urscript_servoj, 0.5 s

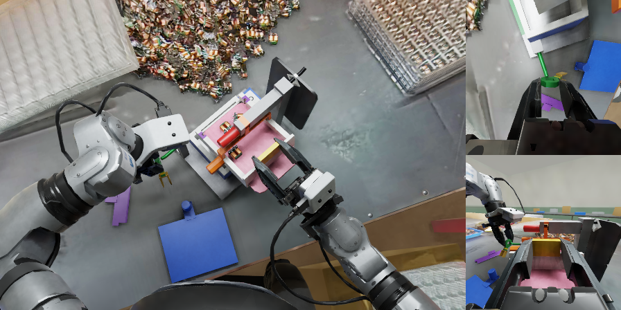R joints -10 -40 39 -6 33 -31 5, 280 -50 151, 72 67 15, 68 -73 1, 40. L joints -60 56 -48 -16 0 77 -72, 280 139 83, 7 -22 -97, -92 -39 2, 27. Camera 107 3 718, 28 0 -96, 2 -100 0
servoj([-0.1716, -0.6944, 0.6803, -0.1001, 0.5759, -0.5365, 0.0935]) # right
rq_move(127) # right
servoj([-1.0399, 0.9853, -0.8318, -0.2774, 0.0019, 1.3490, -1.2583]) # left
rq_move(168) # left

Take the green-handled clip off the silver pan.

rq_move(255) # right
servoj([-1.0558, 0.9588, -0.8405, -0.2537, 0.0143, 1.3566, -1.2570]) # left
rq_move(255) # left
